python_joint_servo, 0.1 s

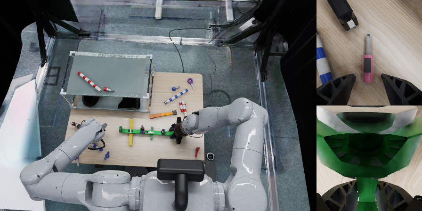R joints 0 -78 -62 -89 -100 2 -7, 339 10 26, 1 48 -88, -100 2 0, 22. L joints 76 -16 -38 -100 -132 5 54, 311 418 25, 18 19 -97, 73 -69 0, 37. Camera -23 53 1304, 38 2 -92, 5 -100 0
right.servo_j([-0.004, -1.362, -1.083, -1.554, -1.740, 0.031, -0.128])
right.gripper.move(0.022)
left.servo_j([1.327, -0.277, -0.663, -1.738, -2.300, 0.088, 0.948])
left.gripper.move(0.037)

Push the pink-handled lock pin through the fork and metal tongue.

right.gripper.move(0.009)
left.servo_j([1.327, -0.293, -0.659, -1.717, -2.288, 0.094, 0.939])
